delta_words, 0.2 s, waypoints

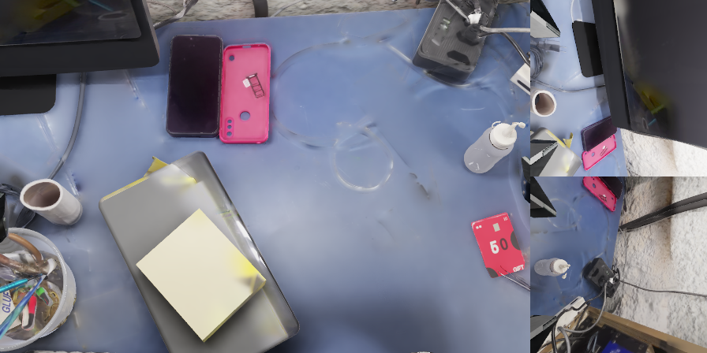R 331 633 223, -24 60 77, 95 -1 30, 107. L -329 632 177, 19 59 79, 98 -3 -22, 107. Camera 860, 0 96 28, 100 0 0

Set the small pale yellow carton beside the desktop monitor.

R left 7 down 1 near 1 ccw 2 tipright 1 close 26 L right 4 down 1 near 2 close 17
